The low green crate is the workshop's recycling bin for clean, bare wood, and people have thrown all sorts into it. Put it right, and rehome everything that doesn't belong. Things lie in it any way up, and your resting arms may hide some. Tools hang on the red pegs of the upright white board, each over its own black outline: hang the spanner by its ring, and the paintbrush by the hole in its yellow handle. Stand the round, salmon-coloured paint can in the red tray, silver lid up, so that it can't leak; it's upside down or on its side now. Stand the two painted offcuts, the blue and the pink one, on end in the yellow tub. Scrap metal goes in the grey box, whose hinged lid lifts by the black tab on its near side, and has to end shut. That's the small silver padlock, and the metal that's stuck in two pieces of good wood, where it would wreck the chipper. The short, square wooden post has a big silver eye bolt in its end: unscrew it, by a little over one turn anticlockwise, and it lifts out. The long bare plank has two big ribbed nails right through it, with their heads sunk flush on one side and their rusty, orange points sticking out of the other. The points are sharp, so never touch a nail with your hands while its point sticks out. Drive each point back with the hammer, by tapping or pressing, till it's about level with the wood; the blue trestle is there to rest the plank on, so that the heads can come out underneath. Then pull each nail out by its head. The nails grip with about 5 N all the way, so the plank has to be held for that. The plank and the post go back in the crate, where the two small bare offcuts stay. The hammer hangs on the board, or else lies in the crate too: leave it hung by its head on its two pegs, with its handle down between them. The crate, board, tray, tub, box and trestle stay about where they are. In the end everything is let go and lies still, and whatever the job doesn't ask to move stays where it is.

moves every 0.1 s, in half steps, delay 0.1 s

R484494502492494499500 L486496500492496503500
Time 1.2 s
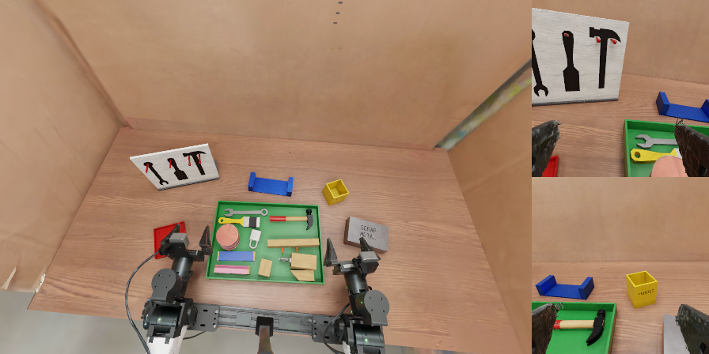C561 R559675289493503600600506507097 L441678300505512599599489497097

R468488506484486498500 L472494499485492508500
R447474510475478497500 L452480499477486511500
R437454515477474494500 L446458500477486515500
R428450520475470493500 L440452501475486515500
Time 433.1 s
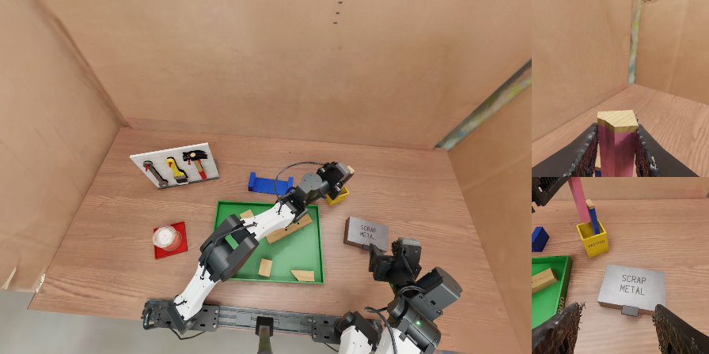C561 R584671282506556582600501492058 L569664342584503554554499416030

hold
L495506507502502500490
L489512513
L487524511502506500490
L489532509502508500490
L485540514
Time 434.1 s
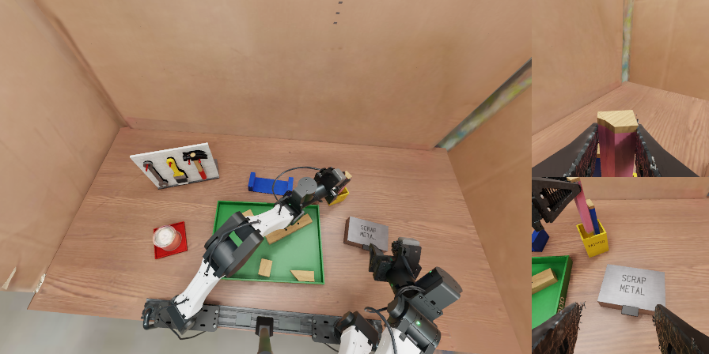C561 R584671282506556582600501492058 L569672341588500548548499412030

L488550517
L488554517
L486554518
L486538518
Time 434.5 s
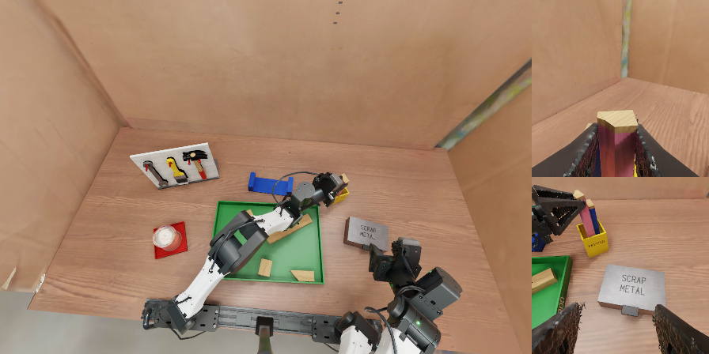C561 R584671282506556582600501492058 L570680341588500548548499412030

L486532518
L488524517
L488526517
L488524517
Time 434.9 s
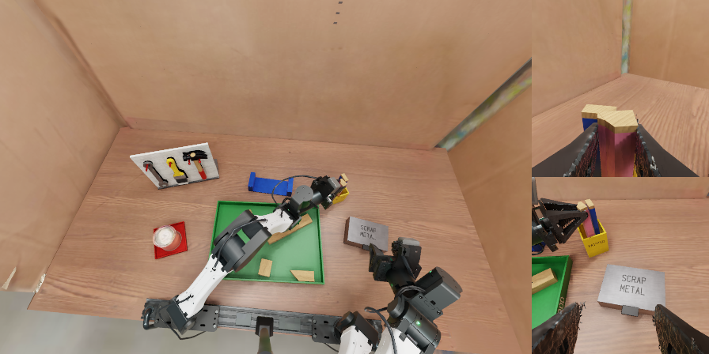C561 R584671282506556582600501492058 L570686341588500548548499412030

L486520518
L486514518
L486516518500496502490
L488518517
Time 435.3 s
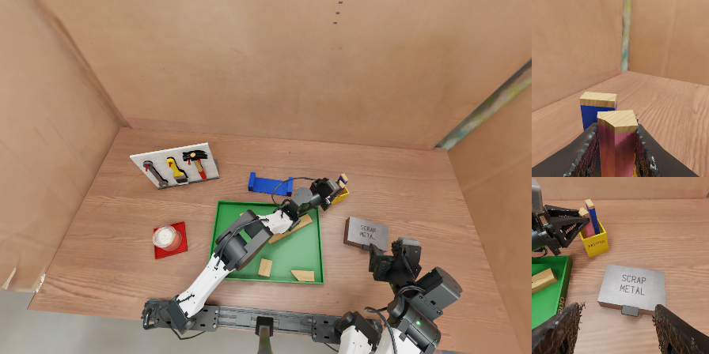C561 R584671282506556582600501492058 L570689341588500548548499412030

L491512513
L493504509500498502490
L493500509
L493500511
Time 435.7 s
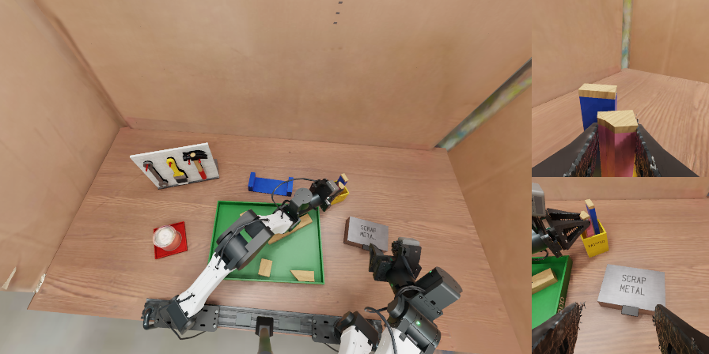C561 R584671282506556582600501492058 L569691341588501548548499412030

L493500511
L491500511
L491500511
L491500511
L493500511
L493500511
L493500509
L493500509
L493500509
L493500509
L493500509
L493500509
L495500509
L495500509
L495498509
L495500509
L495498509
L495498509
L495500509
L495500509
L495498509
L495500509
L495500509
L495498509500498500520
L495500509500498500520
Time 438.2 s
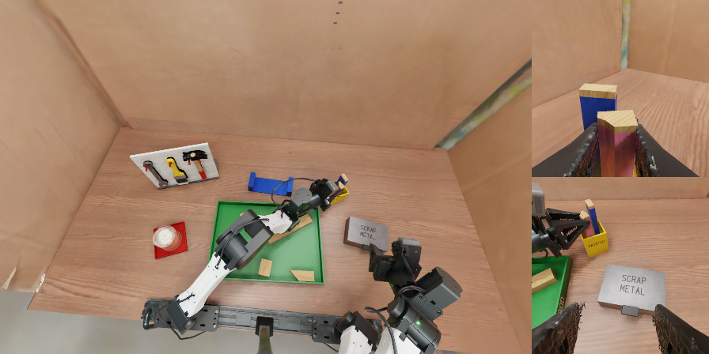C561 R584671282506556582600501492058 L569691341588501548548499412031

L495498509500498500517
L498500504
hold
hold
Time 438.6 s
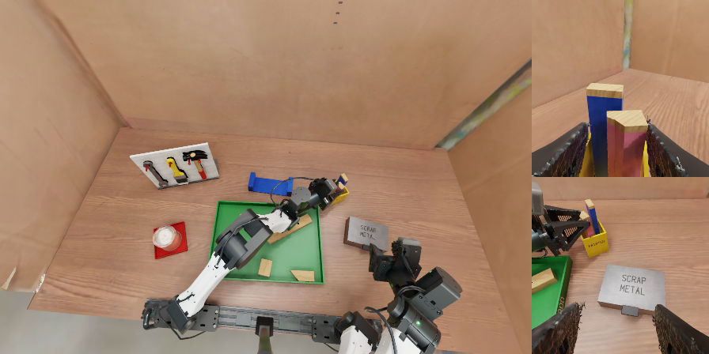C561 R584671282506556582600501492058 L568691342588501548548499412048

L488468497502498498500
L473438493504498498500
L456414485506498495500
L450374483509498491500
L443368490511498491500
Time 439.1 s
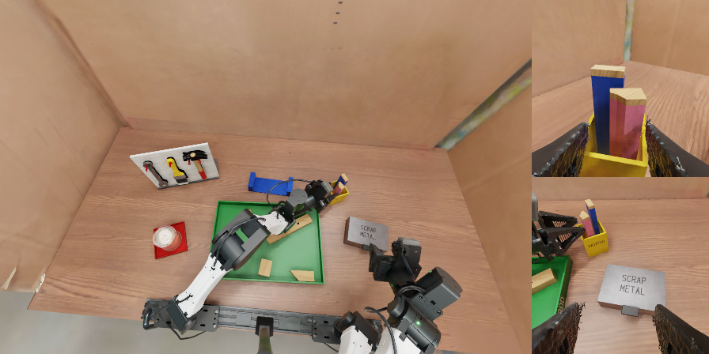C561 R584671282506556582600501492058 L563692340587506549549498413048

L435382497508496495500
L429412514504492500500
L426428526504490504500
L433434530506490503500
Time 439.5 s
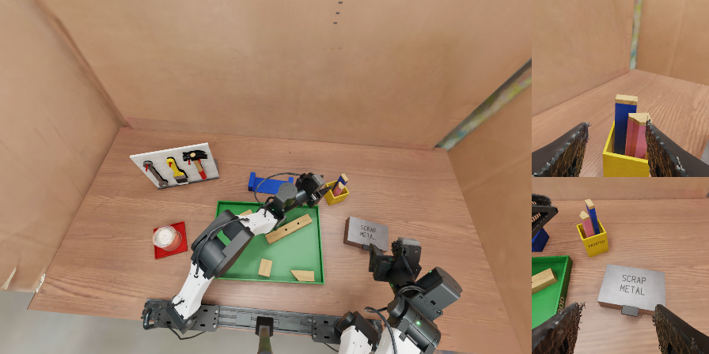C561 R584671282506556582600501492058 L553679341585506552553498415048

L433436530506490503500
L431432530506490503500
L427432530506490503500
L422430527508490503500
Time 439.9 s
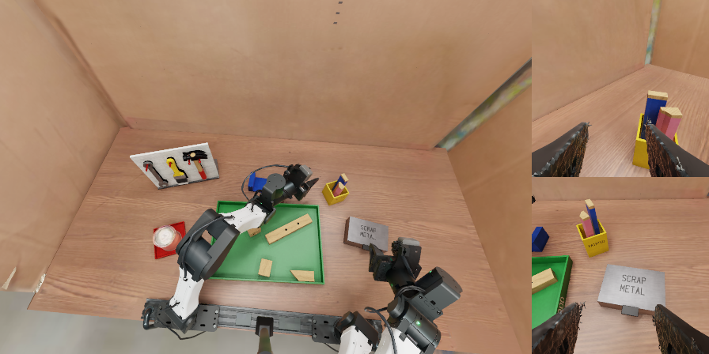C561 R584671282506556582600501492058 L541676348581511558559499419048

L420432523508490503500
L422436521506490503500
L421438517507490505505
L419438513507488505505
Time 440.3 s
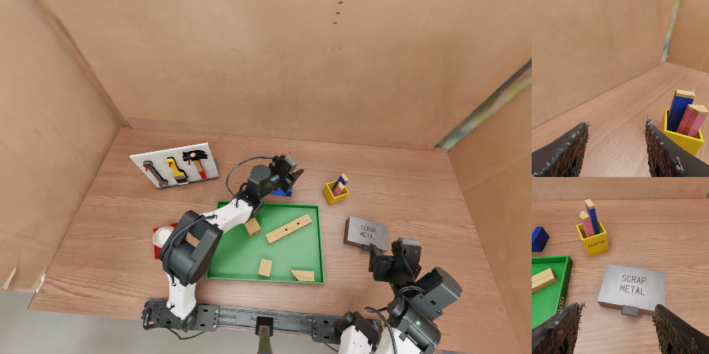C561 R584671282506556582600501492058 L527672354575515564565500424050

L419438511507488505500
L419440509506488503500
L416442505506490503500
L416446501505490506500
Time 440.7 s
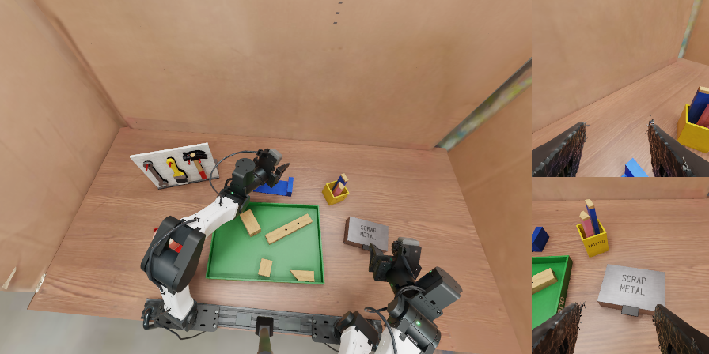C561 R584671282506556582600501492058 L513668357569520570571501430053

L417448497505490506500
L419446493505490506500
L419450491505490506500
L418452487505490506500
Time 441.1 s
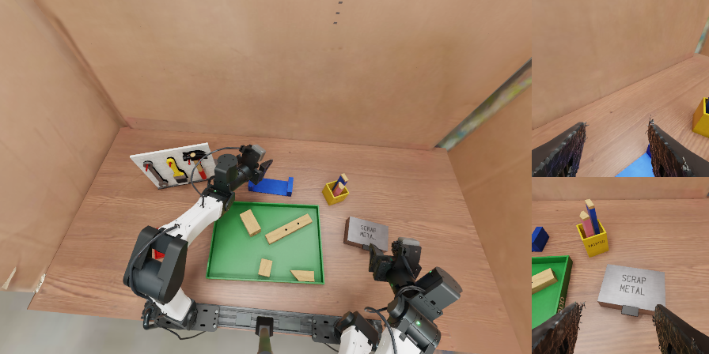C561 R584671282506556582600501492058 L498666359562525574576502435053

L418454483505488506500
L419456479503490506500
L419458475503490506500
L418458473503490506500
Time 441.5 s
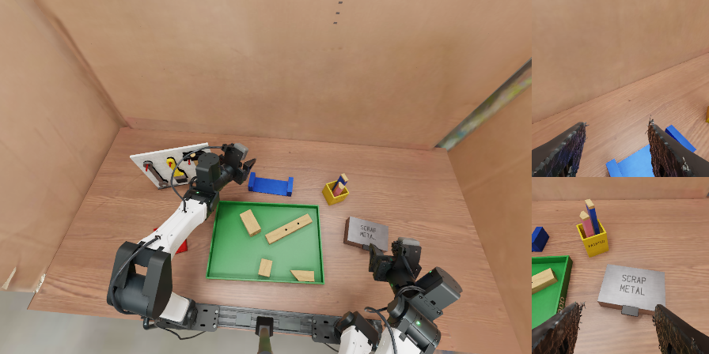C561 R584671282506556582600501492058 L483663357555530578581503442053

L420462471503488506500
L424462466503488506505
L425466462503488506505
L425468460503490506500
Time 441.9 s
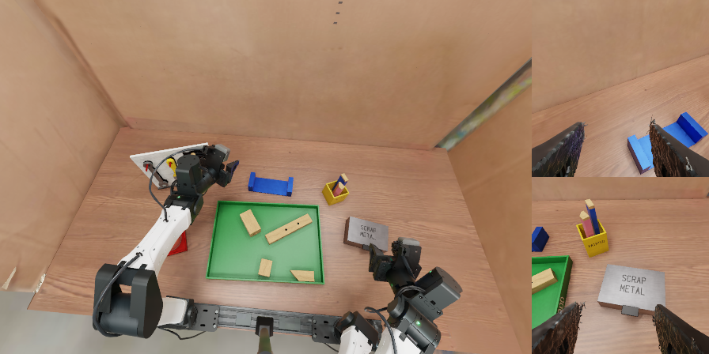C561 R584671282506556582600501492058 L468662353547534582586503449056

L427472456501490506500
L428474452501490506500
L432474449501490506500
L436476447501488506500
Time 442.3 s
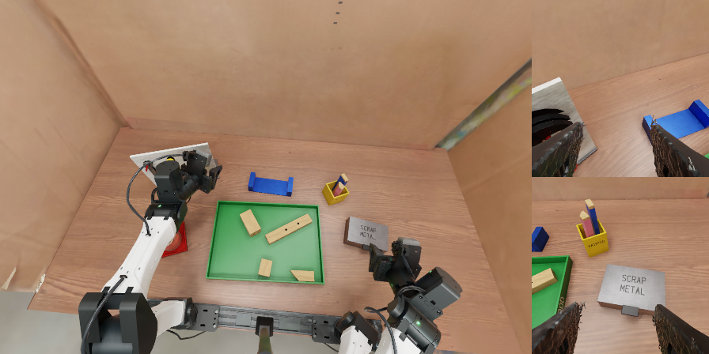C561 R584671282506556582600501492058 L454661347538539584590503457057

L437480445501488506500
L439482442498488504500
L441486438498488504500
L447488436498488504500
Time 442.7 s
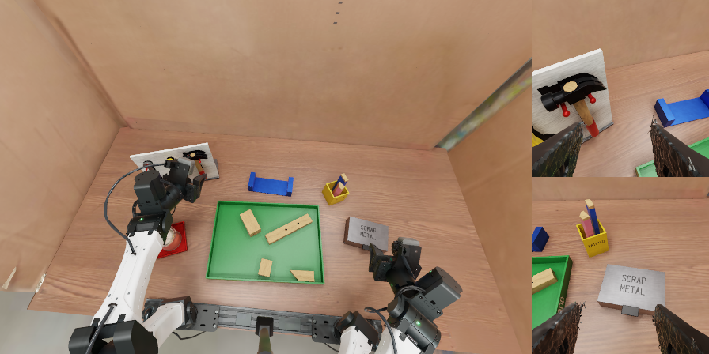C561 R584671282506556582600501492058 L442661338529544585594503466057

L450490433498488504500
L454494431498488504500
L456496428498488504500
L460500428496488502500
